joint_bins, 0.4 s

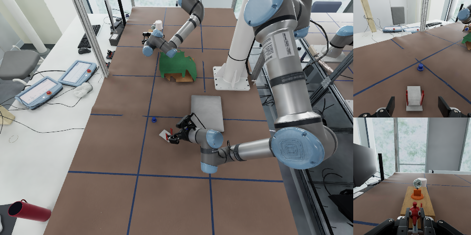R joints 39 -24 42 -130 68 143, 660 -348 120, 8 -96 -25, -100 -7 -1, 24. L joints -39 -72 -84 -200 -89 -35, 421 573 123, 63 -48 -61, -61 -79 0, 88. Camera 378 1109 1013, 2 -58 -82, -100 -4 -1

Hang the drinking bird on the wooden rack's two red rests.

128 128 129 128 128 127 0 128 128 128 128 128 128 255
